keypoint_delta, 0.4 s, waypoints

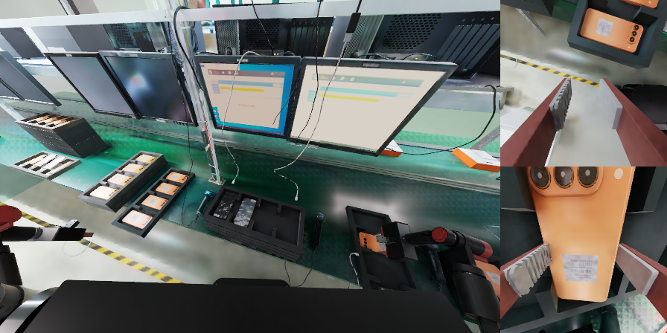R 636 754 249, 7 97 24, 29 -25 92, 69. L -736 640 249, 0 94 35, 100 0 0, 30. Base. Head 0 41. Camera 789, 0 68 73, 100 1 0

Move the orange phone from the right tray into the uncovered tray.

R494502480511499535507482521 L500500500504500500495500500 B500500500 E500500
